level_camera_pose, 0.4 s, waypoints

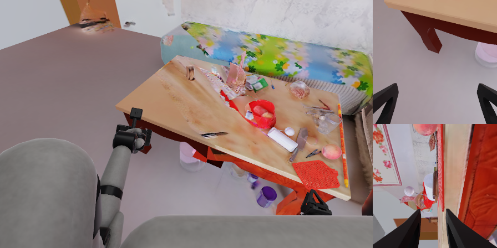R 515 729 318, 29 0 96, -1 100 1, 27. L -213 604 526, -12 68 72, 98 21 -4, 89. Base. Camera 745, 1 72 70, 100 -1 0
R629682330529500596499600501027 L447651381488568572598521496089 B500500500

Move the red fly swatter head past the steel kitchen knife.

R630684334530499595499600501029 L447653381488568572598520496089
